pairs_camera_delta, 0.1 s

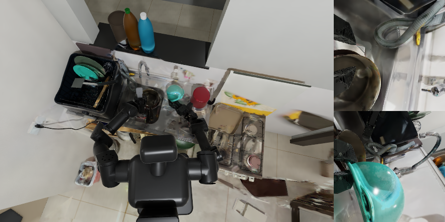R 24 -91 1356, -72 -60 34, 69 -55 48, 11. L -226 -124 1406, -15 -37 92, 99 -8 13, 44. Camera 1450, -1 -32 -95

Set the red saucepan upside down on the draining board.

R: position x=+0 y=+0 z=+0 rotation rx=+0.0 ry=+0.0 rz=-0.1 grip=-11 | L: position x=-3 y=+1 z=+22 rotation rx=+1.7 ry=-0.7 rz=+1.8 grip=+1
